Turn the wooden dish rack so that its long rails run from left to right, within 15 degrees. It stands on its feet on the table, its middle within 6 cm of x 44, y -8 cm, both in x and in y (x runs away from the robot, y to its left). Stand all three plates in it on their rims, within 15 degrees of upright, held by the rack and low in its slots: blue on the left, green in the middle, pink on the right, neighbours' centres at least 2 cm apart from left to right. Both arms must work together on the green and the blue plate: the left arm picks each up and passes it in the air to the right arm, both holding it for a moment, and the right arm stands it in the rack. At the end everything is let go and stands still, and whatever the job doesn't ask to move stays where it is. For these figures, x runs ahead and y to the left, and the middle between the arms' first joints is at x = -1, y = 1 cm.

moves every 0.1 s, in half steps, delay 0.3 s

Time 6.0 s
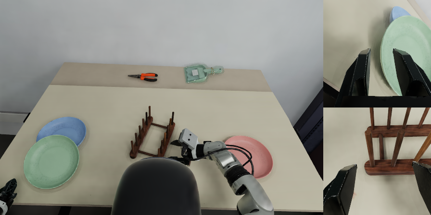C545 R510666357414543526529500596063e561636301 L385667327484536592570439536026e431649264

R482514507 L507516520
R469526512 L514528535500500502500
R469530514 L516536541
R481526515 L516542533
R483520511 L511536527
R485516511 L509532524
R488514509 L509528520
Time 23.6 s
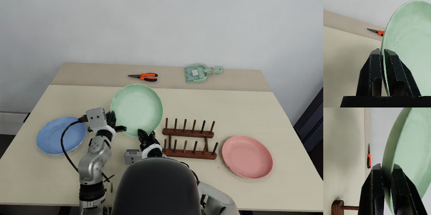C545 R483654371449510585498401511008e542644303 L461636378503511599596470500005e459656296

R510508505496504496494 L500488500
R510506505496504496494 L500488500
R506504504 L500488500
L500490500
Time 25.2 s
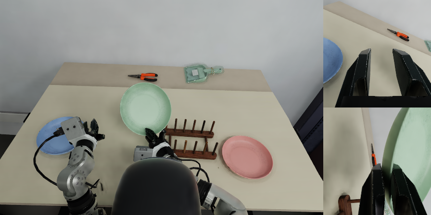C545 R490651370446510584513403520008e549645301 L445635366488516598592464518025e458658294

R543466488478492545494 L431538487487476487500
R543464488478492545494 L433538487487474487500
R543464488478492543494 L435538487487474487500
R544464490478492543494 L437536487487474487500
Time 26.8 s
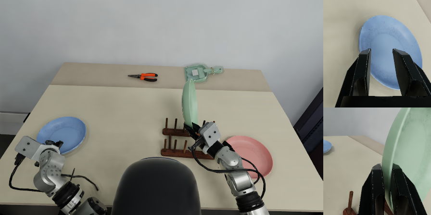C545 R523632364434494575574478563008e566646285 L403659356445551566545451575025e455654299

R536494492483496529494 L476522491490484493500
R534496492485496527494 L490512495494494498500
R532498492485496527494
R536498492485496527494
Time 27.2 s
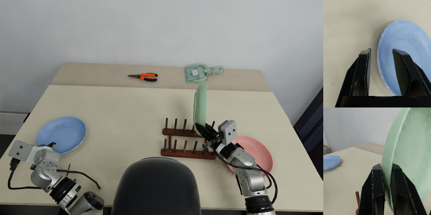C545 R531631363434490575575501566008e567646283 L397664354441559555531453583025e454651301

R526498493491498518494
R522498493493498516494
R520500493493498516494
R522500493491498516494
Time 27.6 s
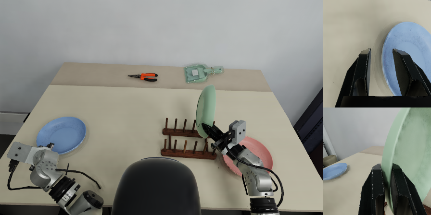C545 R536630362435487575573518567008e568646283 L395665353440561552527454584025e453651301

R522500493491498516494
R522500493491498516494
R520500493493498514494
R514500495495498510494
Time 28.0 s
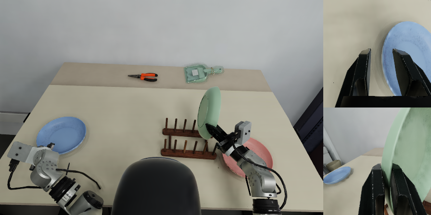C545 R540630362436485575570527566008e569646282 L395665353440561552528455585025e453651301

R510500496498498506494
R506500496
R504496496
R506496496
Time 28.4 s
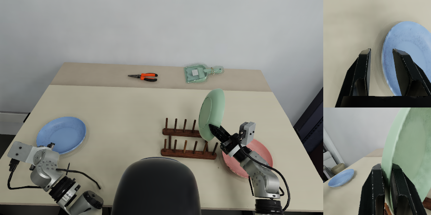C545 R542630361436484575568534565008e569645282 L395665353440561552528455585025e453651301

R506496496
R504498496
hold
hold
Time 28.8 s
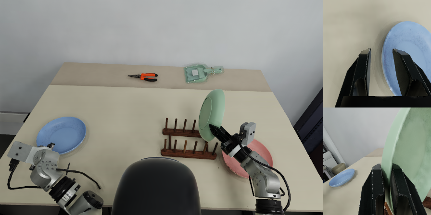C545 R542630361436484575568534565008e569645282 L395665353440561552528455585025e453651301

hold
hold
R500526494500498502494 L503514512502500502500
R499550490500496504494 L503530522
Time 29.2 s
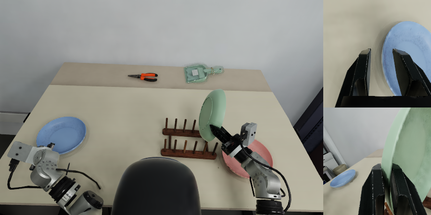C545 R543630361436483575567535565008e569646281 L395665353440561552528455585025e453651301

R496568492500498496494 L501538526504498504500
R490568497499498490494 L503540526
R488558501499500488494 L501534522504500502500
R488542501499498490494 L501524516
R488536501499498488494 L499520514
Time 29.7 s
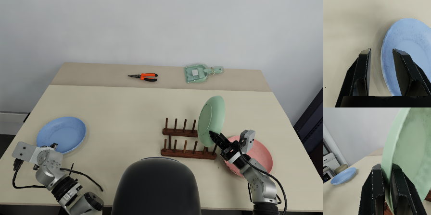C545 R543638359435482574566536566008e568648279 L395670356439559553529455584025e453651301

R488532499499498488494 L495516512
R488530501499500488494 L495514510
R488526501498500490494 L497508512
R488526501498500490494 L499506512
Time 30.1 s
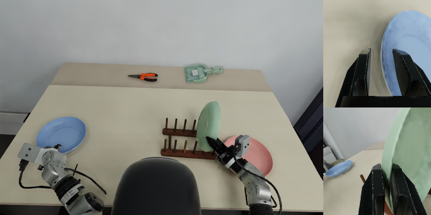C545 R542645359434485574568532567008e566649279 L396675359439559554530454584025e453652301

R490526501498500492494 L497506510
R490526501498500492494 L497506510
R490522499498498492494 L497504510
R492516498498498494494 L498500508
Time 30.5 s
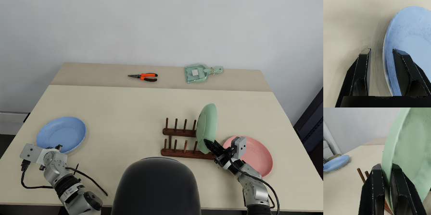C545 R541648359434489574569528566008e566650279 L395678360439559554530454584025e453651301

R492512498 L498496504
R494508498 L498492504
R494506498 L498492504
R494506500 L498494502
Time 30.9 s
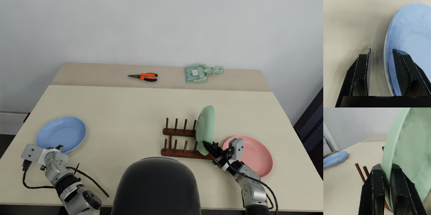C545 R540650359433491574570526566008e565650279 L395680361439559554530454584025e452650301

R494506500
R494506500
R496504500
R496504500
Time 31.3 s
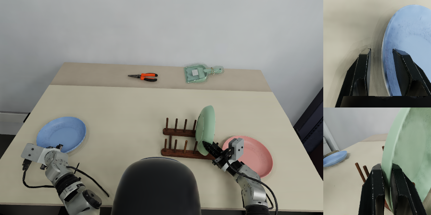C545 R540650359433491574570526566008e565650279 L395679361439558554530454584025e452650302

R498504500
R498504500
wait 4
R500502498500500500534 L500500500500500500474
R500502498500500500534 L500500500500500500474
R502498500502502500524 L500500500500500500488
